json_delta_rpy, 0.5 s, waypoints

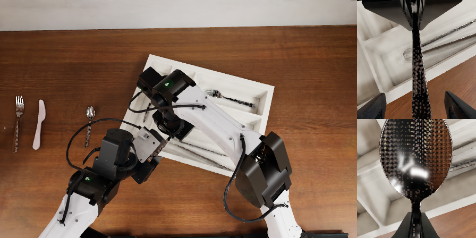R 309 36 119, -4 -1 -100, -68 -73 3, 8. L 245 102 129, 46 -47 -75, -71 -71 0, 54. Camera 32 29 912, 37 0 -93, -2 -100 0

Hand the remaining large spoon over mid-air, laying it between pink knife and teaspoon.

{"right": {"position": {"x": 2.2, "y": -0.9, "z": 6.3}, "rotation": {"roll": 0.3, "pitch": -0.9, "yaw": -1.6}, "grip": 0.00}, "left": {"position": {"x": 10.9, "y": -8.8, "z": -9.8}, "rotation": {"roll": -0.3, "pitch": -1.0, "yaw": 1.0}, "grip": 0.59}}
